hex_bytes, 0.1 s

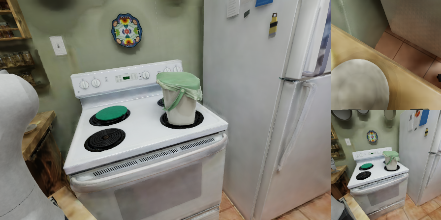R -788 360 754, -11 98 14, 75 17 -64, 40. Camera 438, -4 43 90, 100 9 0

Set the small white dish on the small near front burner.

800800800800800800781
